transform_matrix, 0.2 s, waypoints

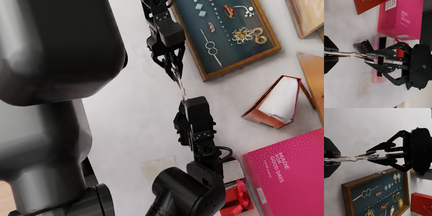R 277 -43 176, 5 75 -66, 100 -8 -1, 8. L 275 48 176, 5 -75 -66, -99 -10 4, 8. Camera 155 -214 1190, 6 18 -98, 95 -31 0
right matrix: 0.065 0.997 0.051 0.277 0.656 -0.081 0.751 -0.043 0.752 -0.015 -0.659 0.176; gripper: 0.008
left matrix: 0.090 -0.995 0.049 0.275 -0.658 -0.096 -0.747 0.048 0.748 0.035 -0.663 0.176; gripper: 0.008

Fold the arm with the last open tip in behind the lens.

right matrix: 0.105 0.989 0.103 0.276 0.650 -0.146 0.746 -0.043 0.753 -0.011 -0.658 0.175; gripper: 0.000
left matrix: 0.127 -0.986 0.105 0.274 -0.650 -0.163 -0.743 0.046 0.750 0.026 -0.661 0.176; gripper: 0.000
